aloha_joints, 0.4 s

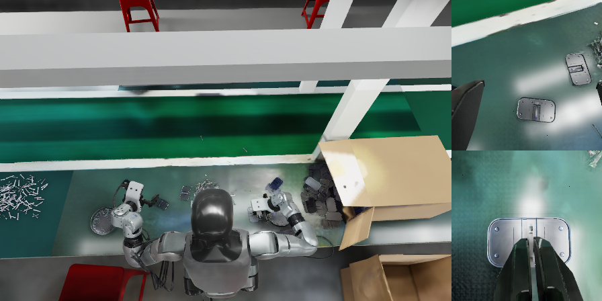R joints -18 -58 20 -5 4 -3 74, 184 -154 25, -10 58 -81, 99 15 -1, 3. L joints -5 49 53 -42 2 84 -83, 220 286 176, 75 -28 -60, -34 -94 2, 82. Camera -145 -21 1158, 49 0 -87, 1 -100 0
[-0.086, 0.850, 0.923, -0.737, 0.037, 1.472, -1.445, 1.00, -0.308, -1.017, 0.352, -0.089, 0.066, -0.049, 1.288, 0.03]

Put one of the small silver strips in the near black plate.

[-0.086, 0.850, 0.923, -0.737, 0.037, 1.472, -1.445, 1.00, -0.320, -0.995, 0.372, -0.055, 0.049, -0.069, 1.285, 0.00]
